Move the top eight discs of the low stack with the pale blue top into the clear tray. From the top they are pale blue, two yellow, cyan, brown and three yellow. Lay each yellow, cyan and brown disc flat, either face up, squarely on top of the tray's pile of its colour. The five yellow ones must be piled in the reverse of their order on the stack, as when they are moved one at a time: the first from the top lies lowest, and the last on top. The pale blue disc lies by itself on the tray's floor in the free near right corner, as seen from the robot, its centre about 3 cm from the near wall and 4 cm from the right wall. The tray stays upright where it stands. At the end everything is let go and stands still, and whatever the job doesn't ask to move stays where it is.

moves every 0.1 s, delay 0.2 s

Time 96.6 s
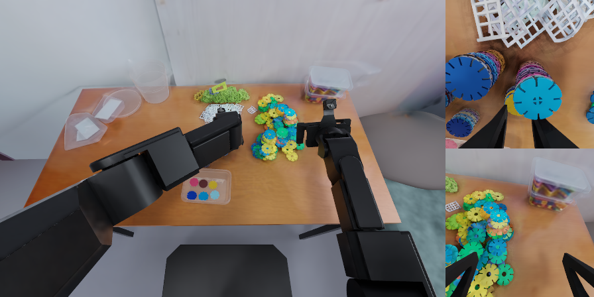C560 R576630344510552585599483499100e583607226 L503655332498600509599500517027e453583283

L501495499
L501490498
L500480494501502500500
L498473491502503500500
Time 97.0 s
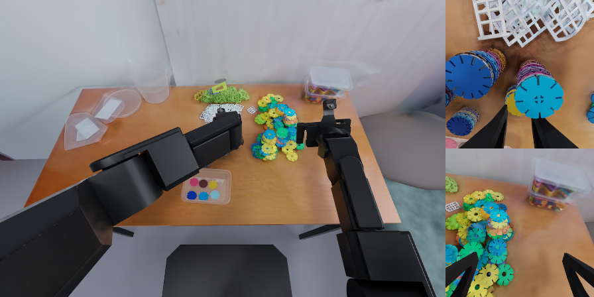C560 R576630344510552585599483499100e583607226 L504655331499600507598500518027e452583283

L492474485503507500500
L490477477502510499500
L490484477502509499500
L491491474502509500500
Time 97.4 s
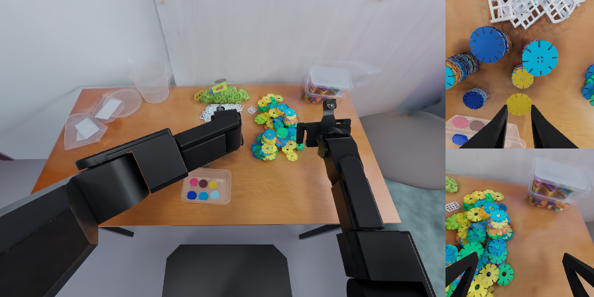C560 R576630344510552585599483499100e583607226 L501646324499600507599500512027e445582283

L492495466501510500500
L492499465499509500500
L489501466499507500500
L491499471500506500500
